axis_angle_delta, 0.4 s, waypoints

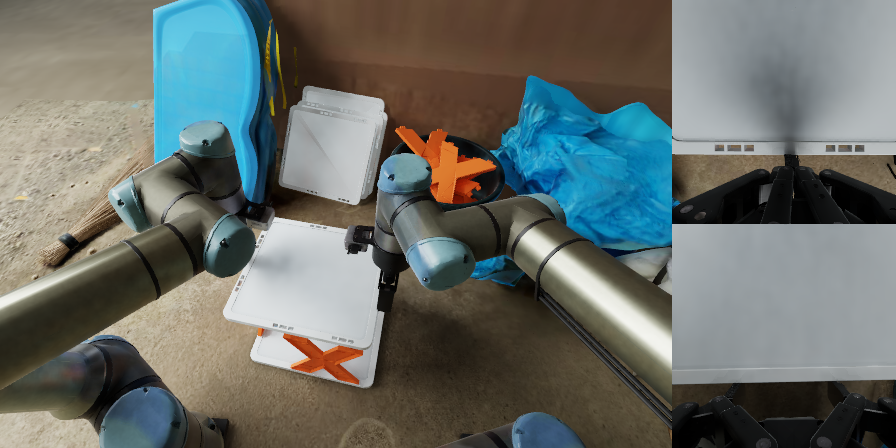R 280 -78 204, 0 -1 -100, 99 -17 0, 88. L 334 233 218, 0 1 -100, -98 18 0, 0. Camera -126 4 853, 67 4 -74, 6 -100 0

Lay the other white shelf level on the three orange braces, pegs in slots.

right position: 0.0 -0.5 -0.4; rotation: 0.78 -0.59 0.20 0.5
left position: -0.1 -1.0 -0.5; rotation: -0.97 0.21 -0.08 0.5; gripper: 0.0
